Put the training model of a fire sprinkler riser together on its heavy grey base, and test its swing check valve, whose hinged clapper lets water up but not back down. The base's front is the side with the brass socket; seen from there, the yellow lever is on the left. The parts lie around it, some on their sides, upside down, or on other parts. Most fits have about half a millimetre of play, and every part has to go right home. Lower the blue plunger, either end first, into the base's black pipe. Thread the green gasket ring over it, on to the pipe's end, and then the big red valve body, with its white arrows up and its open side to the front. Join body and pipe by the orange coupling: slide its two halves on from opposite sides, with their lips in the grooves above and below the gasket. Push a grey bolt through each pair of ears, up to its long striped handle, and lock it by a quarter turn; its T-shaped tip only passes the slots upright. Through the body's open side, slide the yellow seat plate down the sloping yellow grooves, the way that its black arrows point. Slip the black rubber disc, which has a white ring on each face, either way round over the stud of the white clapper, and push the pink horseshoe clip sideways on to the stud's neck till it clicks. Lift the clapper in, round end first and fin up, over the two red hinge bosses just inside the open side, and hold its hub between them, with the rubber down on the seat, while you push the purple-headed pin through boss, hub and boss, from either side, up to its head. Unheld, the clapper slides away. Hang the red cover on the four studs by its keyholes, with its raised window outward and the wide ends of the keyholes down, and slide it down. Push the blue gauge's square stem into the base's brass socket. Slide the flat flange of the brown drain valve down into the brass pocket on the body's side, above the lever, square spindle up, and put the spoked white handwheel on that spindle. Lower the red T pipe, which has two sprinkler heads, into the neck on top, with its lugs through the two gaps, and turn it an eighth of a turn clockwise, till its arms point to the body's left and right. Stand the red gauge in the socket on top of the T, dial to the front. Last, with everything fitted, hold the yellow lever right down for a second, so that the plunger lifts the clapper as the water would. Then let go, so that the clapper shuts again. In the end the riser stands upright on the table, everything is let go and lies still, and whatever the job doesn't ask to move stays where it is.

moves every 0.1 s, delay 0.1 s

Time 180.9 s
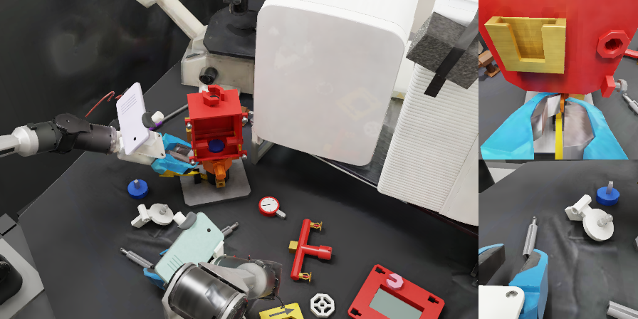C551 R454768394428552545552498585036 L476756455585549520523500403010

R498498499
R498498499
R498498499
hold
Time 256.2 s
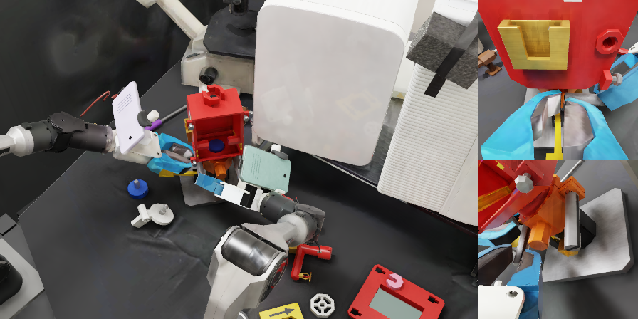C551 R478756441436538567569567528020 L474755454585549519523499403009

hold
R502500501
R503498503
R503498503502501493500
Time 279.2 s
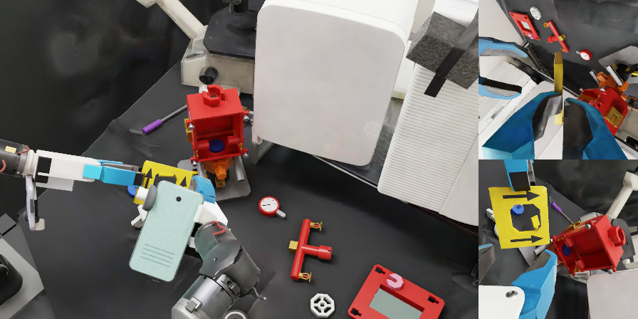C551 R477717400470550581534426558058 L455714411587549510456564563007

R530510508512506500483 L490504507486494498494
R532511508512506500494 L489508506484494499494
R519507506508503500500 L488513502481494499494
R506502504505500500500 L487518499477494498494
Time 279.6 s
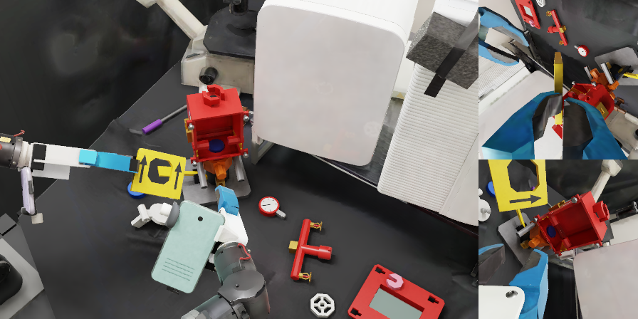C551 R489720402479539589536418545037 L452713417587547512453573549007

R498501502 L489521495475493498494
R496503501500499503500 L491522493474494497494
R496504500500499504500 L496520493474494496494
R496504500500499504500 L500518493475494496494
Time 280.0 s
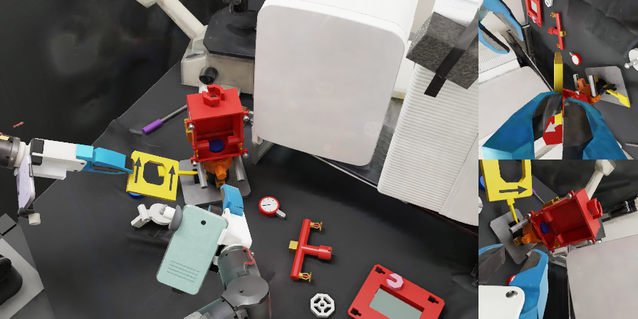C551 R490719403480537591535416542037 L449718419587548509451584524007

R496503500 L507516489474497496494
R496501500 L512515485473499496494
R497500500 L521512486472501496494
R498500500 L528512487472502496494
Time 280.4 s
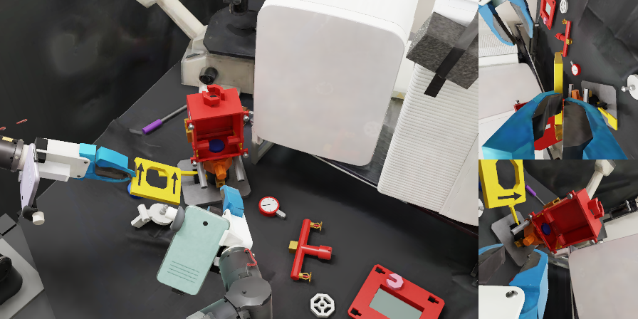C551 R490720403479536591537417542037 L451721418589545503455589498007

L535508494475501496494
L540504503478500496494
L539502507482499496494
L527500505488499497494
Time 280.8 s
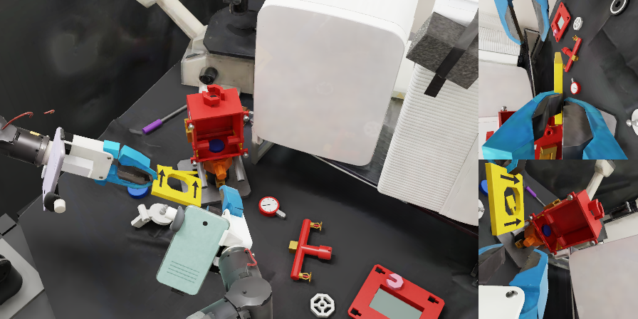C551 R490720403478536591537417542037 L462724418591542492458587474007

L523500502491500498494
L522501498493501499494
L522502498493501499494
L519503498494501499494
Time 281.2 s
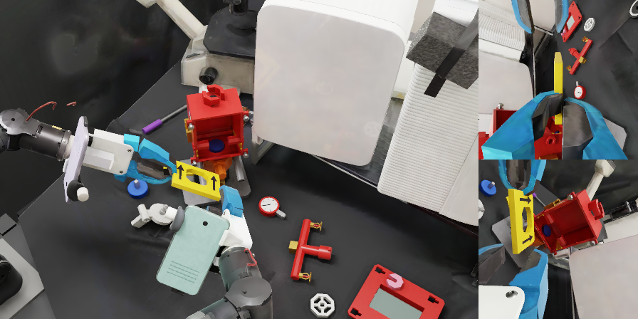C551 R490720403478536591537417542037 L471725422592539490460584464007

L515502497494501500494
L513502495495501500494
L511501494496501500494
L510502494496502500494
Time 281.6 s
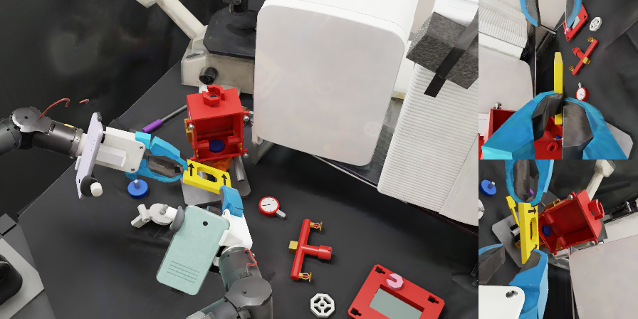C551 R490720403478536591537417542037 L475725424592539491461583460007

L510502494496502499494
L510502494496502499494
L508501492497502500494
L505501491498503500494
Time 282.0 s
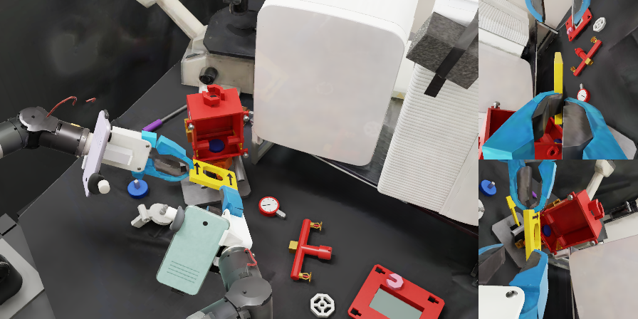C551 R490720403478536591537417542037 L478726425592538491462582457007

L503500490499503500494
L502501490499503500494
L502501490499503500494
L502501490499503500494
L501501491499503500494
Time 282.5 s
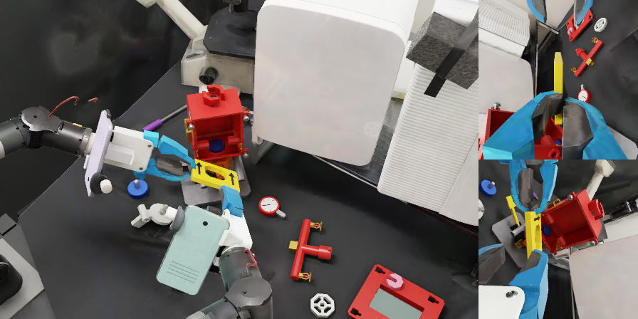C551 R490720403478536591537417542037 L478726424592538490462582457007

L501501494
L500501495
L500501496
L500501497
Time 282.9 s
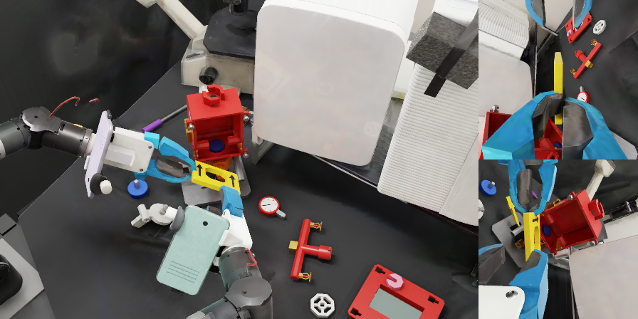C551 R490720403478536591537417542037 L479726423592538489461582457007

hold
hold
hold
R498503508
R497505516499499499500
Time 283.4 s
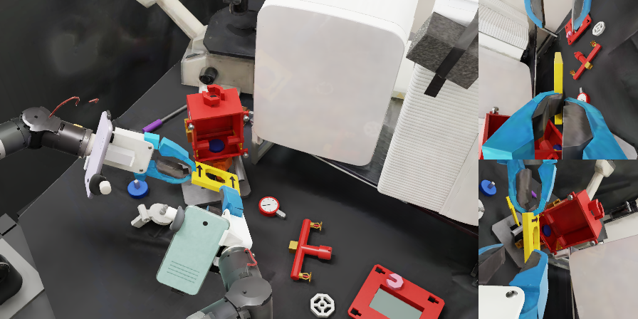C551 R489720403478536591537417542037 L479726423592537489461582457007

R500505515
R505504514
R506501515501503499500
R504499512
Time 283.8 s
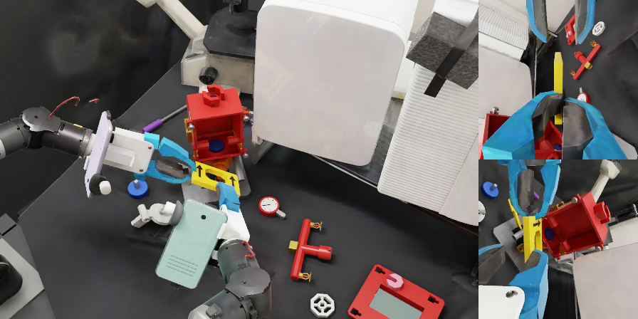C551 R487723407476538589537418544037 L479726423592537489461582457007

R504500511
R504501511
R503502511
R504501508
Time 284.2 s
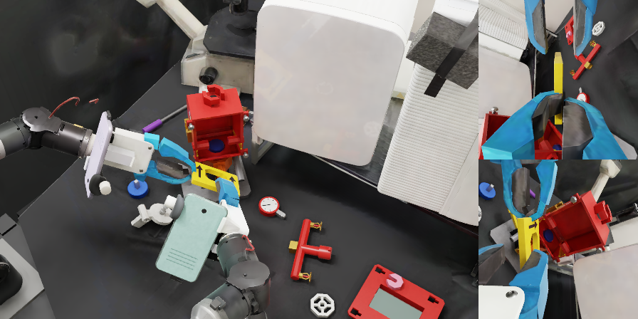C551 R487724410476537589538419544037 L479726423592538488461582457007

R504500507
R503501508
R503502509
R504502509
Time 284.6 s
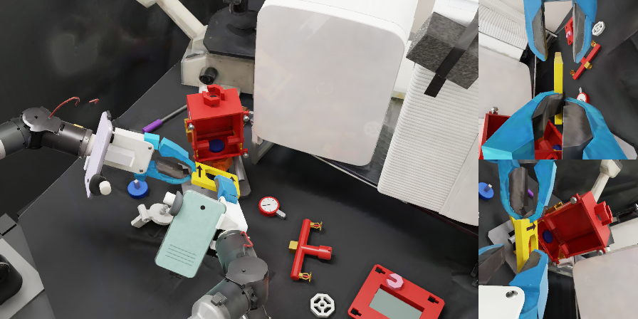C551 R486725413476537590538419544037 L479726423592538488461582457007

R504500506
R505499504
R505499502501501498464
R505499502501501498464
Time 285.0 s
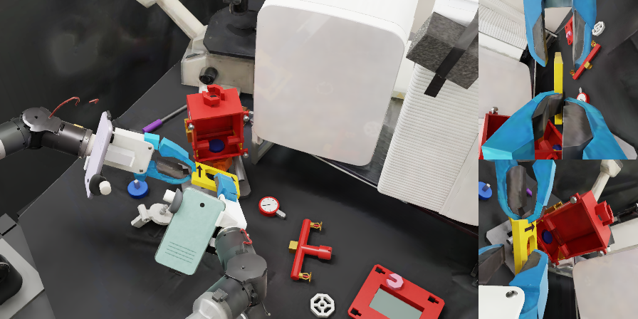C551 R486726414476537590538419544021 L479726423592538488461582457007

R504499502500501499479
R503499501500501499491
R504499501500502499491
R504499501500501499491
R503499501
R502499501
R502499501
R502499501
R502499500
hold
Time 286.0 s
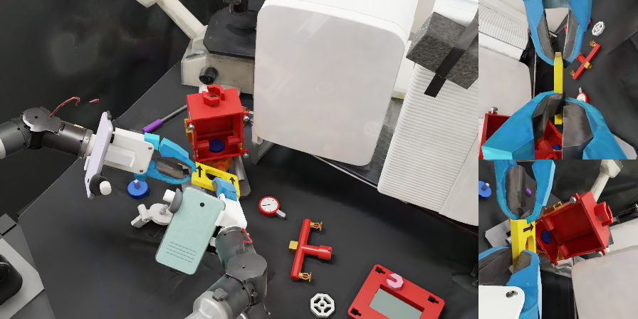C551 R487725414476537590537418544010 L479726423592538488461582457007

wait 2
L500500500500500500521
L500500500500500500521
L500500500500500500514
hold
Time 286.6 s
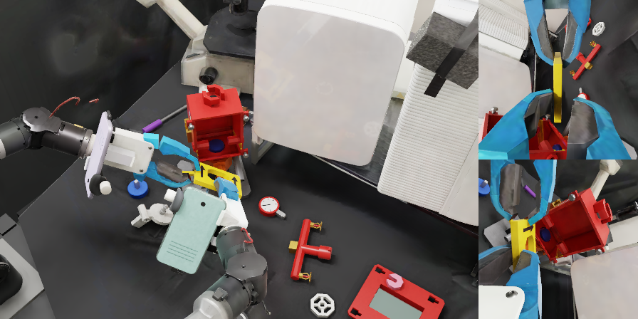C551 R488726415477538590537418544010 L479726423592537488461582457026

R497499500
R497499500
R498499500
L486495501
R498500500 L473489502
R498500500 L465489502505504503500
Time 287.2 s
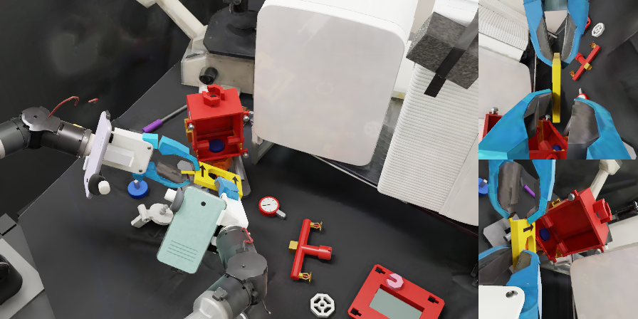C551 R488725415478538590537418543010 L477725423592537488461582457027

R498500500 L464493501510507506500
R501499505501495495491 L470500500516509509500
R505498511502490489491 L475506500520509510500
R507498512503486485491 L480510502523508510505
